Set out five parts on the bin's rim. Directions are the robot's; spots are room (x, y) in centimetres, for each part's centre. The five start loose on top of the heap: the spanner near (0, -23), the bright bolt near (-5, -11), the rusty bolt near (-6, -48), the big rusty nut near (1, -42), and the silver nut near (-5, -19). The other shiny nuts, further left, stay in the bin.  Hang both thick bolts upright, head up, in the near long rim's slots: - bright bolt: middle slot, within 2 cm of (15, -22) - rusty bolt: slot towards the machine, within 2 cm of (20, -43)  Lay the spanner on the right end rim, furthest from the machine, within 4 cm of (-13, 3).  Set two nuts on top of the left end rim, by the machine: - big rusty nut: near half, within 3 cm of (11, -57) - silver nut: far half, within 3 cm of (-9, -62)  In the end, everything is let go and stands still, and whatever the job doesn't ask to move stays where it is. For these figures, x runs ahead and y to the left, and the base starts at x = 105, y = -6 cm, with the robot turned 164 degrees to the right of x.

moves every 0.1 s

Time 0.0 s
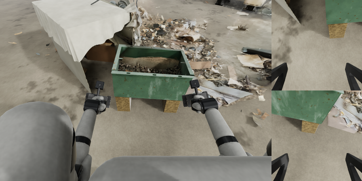C545 R587654385511566575598479504089e579602267 L446655385487566574598522497089e456601267

R493497496497493500460 L507497496497507499460
R488493492493488501460 L513493491494513499460
R487490490493485501462 L514491489492515500461
R487490490493485501482 L513494487492515500482
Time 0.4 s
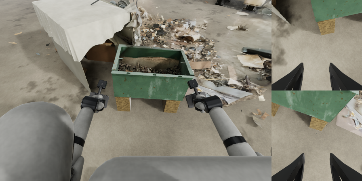C545 R582652381498572570596481522037e585599265 L453653381502572569596518479037e450599266

R487490490492485500500 L515493488492516500500
R486487492493485501500 L513488491493516500500
R486486493493485501500 L513487492493516500500
R487488492493485500500 L512489491493515500500
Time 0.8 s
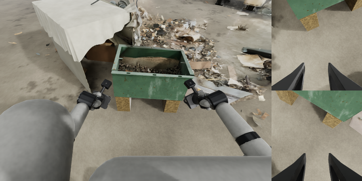C545 R575650376482579559588486545035e594594266 L460650376518579559588513455036e441594266

R487488492493485501500 L513490491493515500500
R487487492493485501500 L513489491493515500500
R489487493494487500500 L511488492494514500500
R490488495495489500500 L509489494495512500500
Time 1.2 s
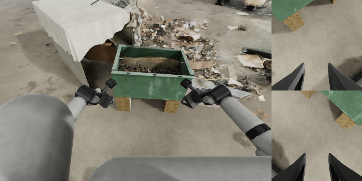C545 R569647372470584545577493564035e601587268 L467647372531584545577506436036e434587269

R491490496496491501500 L507492495496510500500
R496493500498495501500 L503495498498505500500
R497494500498496500500 L501496499498504500500
R495494498498495500500 L504497498498505500500
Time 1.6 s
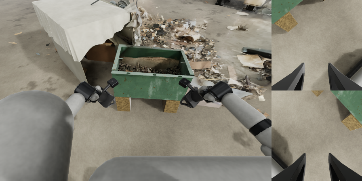C545 R567645370465586538571497571035e603583270 L469645370536585539571503429036e432583271

R496495499498495500500 L504495498498506500500
R497494500498495500500 L502495498498505500500
R496494500498495500500 L501496498498505501500
R498495500498496500500 L502497499498505501500
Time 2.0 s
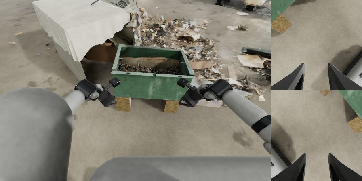C545 R564644368461586532565500576035e604581272 L472643369540586532565499424036e431581272

R501497501 L500498500
R503498503 L496498502
R503499502 L496499502
R502498502 L497499502
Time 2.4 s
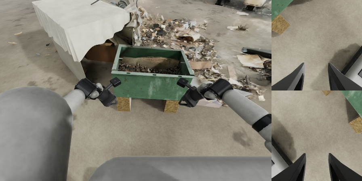C545 R564644368461587531564501577035e605580272 L473643369540586531564498423036e430580273

R502498503 L497499502
R501498503 L497500501
R501498502 L498501500
hold
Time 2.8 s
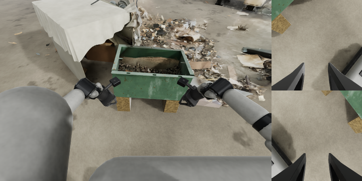C545 R564643368461587531564501577035e605579272 L472643369539586532564499423036e430579273

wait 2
B505500500
B510499500
B515498500
B518498500
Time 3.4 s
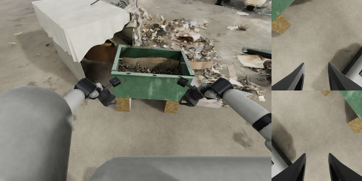C545 R564643369461587532564501577035e605579273 L472643370539586532564499423036e430579274

B519497500
B519497500
B519496500
B519496500
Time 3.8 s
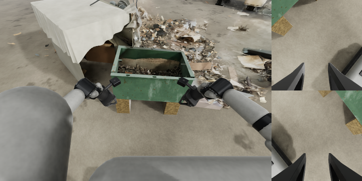C546 R560645368462587532565500576035e600581271 L468645370540586531563499422036e425581274

B519497500
B519497499
B519497499
B519497500
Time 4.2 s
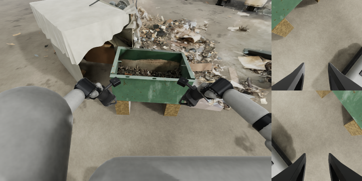C546 R564648369461587532564500577035e605584273 L472647370539586532564499423036e430584274

B519496500
B518496500
B518496500
B518497500
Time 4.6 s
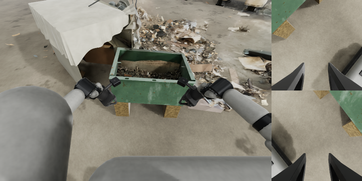C547 R561648368461587531564500577035e602584272 L469647368539586532564499423036e427584272

B519497500
B519497500
B519497500
B519497500
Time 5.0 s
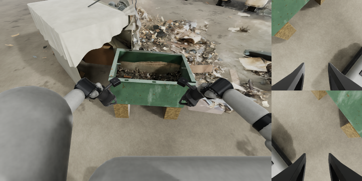C546 R561646368461587532564500577035e602582272 L469645368539586532564499423036e427582272

B519497500
B519497499
B519496500
B519496500
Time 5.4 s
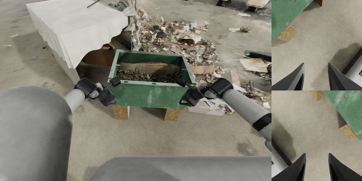C546 R561645373461587532564500577035e602581277 L469644374539586531564499423036e427581278

B518496500
B518497499
B518497500
B519497500
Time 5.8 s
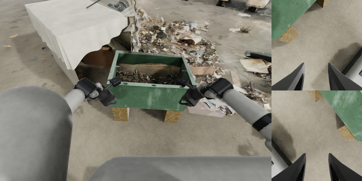C546 R562643368461587532564500577035e602579272 L469643369539586532564499423036e427579273

B519497500
B519497500
B519497500
B519496500
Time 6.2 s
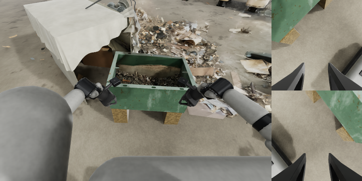C546 R558648365462587532565500576035e598584269 L466648367540586531563499422036e423584271

B519496500
B519496500
B519497500
B518497499
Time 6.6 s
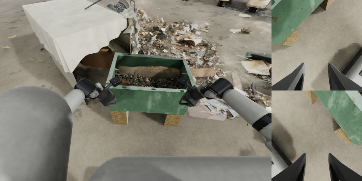C546 R560645369461587532564500577035e601581272 L468645370539586531563499423036e426581274

B518497499
B518497500
B519497500
B519497500
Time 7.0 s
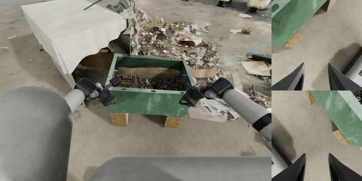C547 R564645363461587531563500578035e605582267 L471645362539586532565499424036e431582266

B519496500
B519496500
B519496500
B519497500
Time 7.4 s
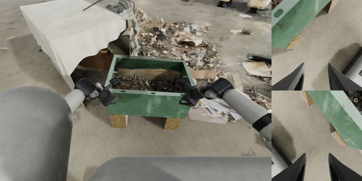C546 R561644371461587531563500577035e602580275 L469644371539586532564499424036e428580275

B519497500
B519497500
B518497500
B518497499
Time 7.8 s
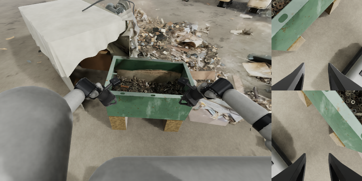C546 R563645366461587531564500577035e603582270 L470645366539586532564499423036e429582270

B518497500
B519497500
B519496500
B519496500
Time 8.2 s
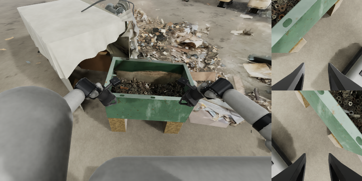C547 R559646367461587532564500577035e599582270 L467646367539586532564499423036e425582271

B519496500
B519497500
B519497500
B519497500
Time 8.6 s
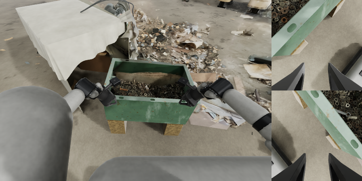C546 R559646368461587532564500577035e599582272 L466646368539586532564499423036e425582273

B519497500
B518496499
B518496499
B518496500
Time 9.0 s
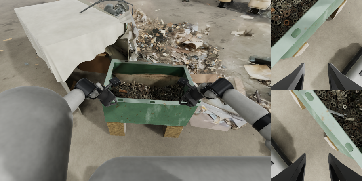C547 R564649364461587532564500577035e605585268 L472649364539586532564499423036e430585269

B519497500
B519497500
B519497500
B519497500
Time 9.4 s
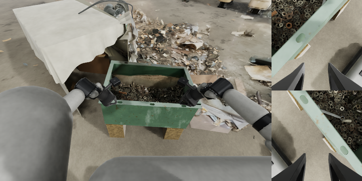C546 R563645368462587532565500576035e603582272 L471645370540586531563499422036e428582274

B519497500
B519497500
B519497500
B519496499
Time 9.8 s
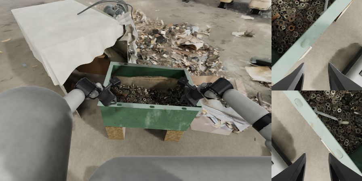C546 R562645371461587532564500577035e602581275 L469644372539586532564499423036e428581276

B518496499
B518496500
B518497500
B519497500
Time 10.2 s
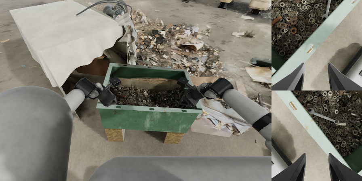C546 R562647368462587532565500576035e601583271 L469646369540586531563499422036e426583274

B519497500
B519497500
B519497500
B519497500
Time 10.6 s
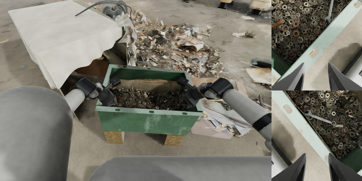C546 R561648372461587532564500577035e601584276 L468648372539586532564499423036e426584277

B519496499
B519496499
B519496500
B519497500
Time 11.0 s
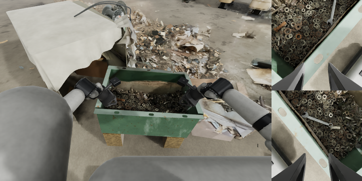C546 R562646371461587531563500577035e603582275 L469645371539586532564499423036e428582274

B518497500
B518497500
B518497500
B519497499
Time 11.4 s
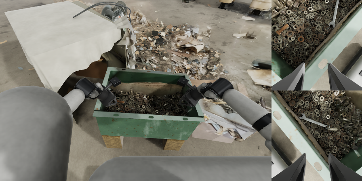C546 R562642371461587532564500577035e603578275 L470641372539586532564499423036e428578276

B519497499
B519497500
B519496500
B519496500
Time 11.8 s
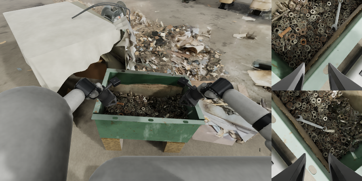C546 R561645367461587532564500577035e601581271 L468644368539586531563499423036e426581273

B519496500
B519497500
B519497500
B519497500
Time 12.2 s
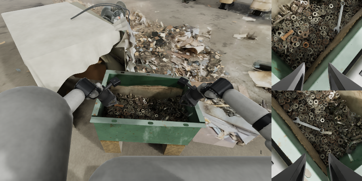C546 R563646369461587531564500577035e604582273 L471646369539586532564499423036e429582273

B518497500
B518497500
B518497499
B519496499
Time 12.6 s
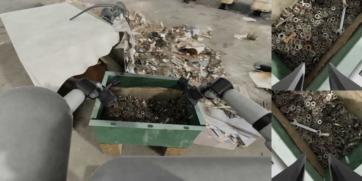C546 R561645366462587532565500576035e601581270 L469645368540586531563499422036e426581273

B519496500
B519496500
B519497500
B519497500
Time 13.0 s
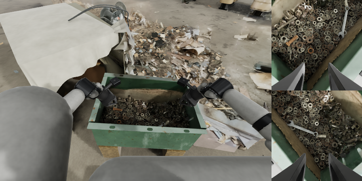C546 R561646368462587532565500576035e601582271 L469645369539586531563499422036e427582273

B519497500
B519497499
B519496499
B519496500
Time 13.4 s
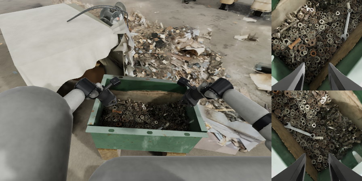C546 R562649368461587532564500577035e602585272 L470649369539586531563499423036e427585273

B518496500
B518497500
B518497500
B519497500
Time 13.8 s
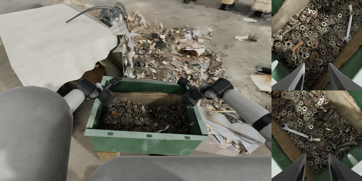C546 R562646372461587531563500577035e603582276 L469645372539586532564499424036e428582275

B519497500
B519497500
B519497500
B519497499
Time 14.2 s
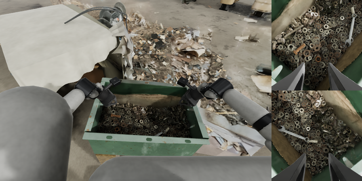C547 R561647368461587531563500578035e603583273 L469646367539586532565499424036e429583271

B519496499
B519496500
B519496500
B519497500
